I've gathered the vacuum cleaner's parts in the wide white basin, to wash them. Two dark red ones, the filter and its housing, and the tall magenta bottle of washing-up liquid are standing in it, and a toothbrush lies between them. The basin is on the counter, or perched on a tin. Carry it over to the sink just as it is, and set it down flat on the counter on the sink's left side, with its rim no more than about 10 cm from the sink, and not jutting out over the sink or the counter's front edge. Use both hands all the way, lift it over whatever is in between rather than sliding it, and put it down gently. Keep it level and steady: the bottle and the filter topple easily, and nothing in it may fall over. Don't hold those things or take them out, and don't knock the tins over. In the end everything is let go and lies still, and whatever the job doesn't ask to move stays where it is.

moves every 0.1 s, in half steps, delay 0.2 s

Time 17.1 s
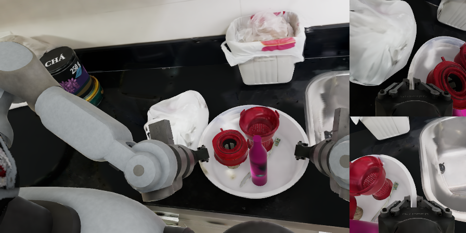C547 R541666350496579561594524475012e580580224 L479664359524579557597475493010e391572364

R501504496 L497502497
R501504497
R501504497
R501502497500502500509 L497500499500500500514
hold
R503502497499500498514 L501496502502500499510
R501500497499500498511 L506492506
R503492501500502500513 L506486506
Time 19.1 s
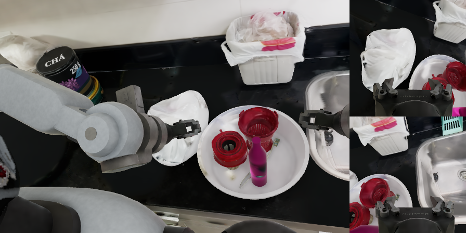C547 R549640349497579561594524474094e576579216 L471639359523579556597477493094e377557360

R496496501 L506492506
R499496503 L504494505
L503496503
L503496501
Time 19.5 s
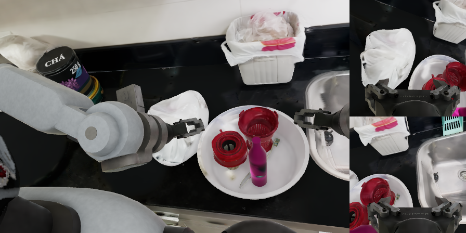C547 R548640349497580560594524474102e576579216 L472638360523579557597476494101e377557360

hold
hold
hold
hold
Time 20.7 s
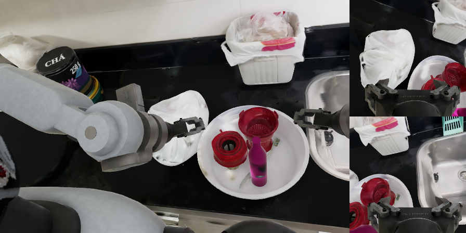C547 R548640350497580561594524474102e576579216 L472638360524579557597476493101e377557360

hold
hold
hold
hold
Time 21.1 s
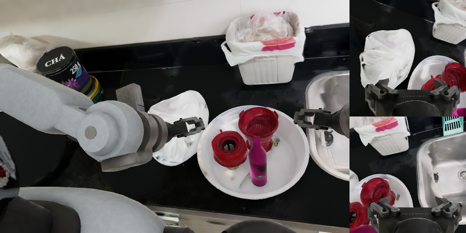C547 R548640350497580561594524474102e576579216 L472638360524579557597476493101e377557360

done
